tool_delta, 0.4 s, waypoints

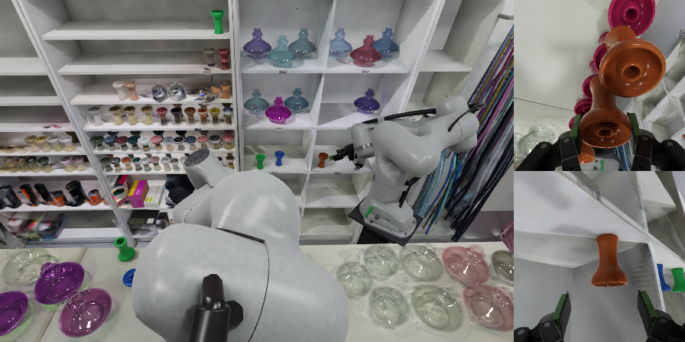R 455 1031 1363, -57 65 51, -67 -1 -74, 80. L -55 746 590, 26 96 12, -40 -1 92, 55. Camera 1136, 0 65 76, 100 0 0

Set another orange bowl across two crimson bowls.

R504510519501501500501 L500500500500500500460
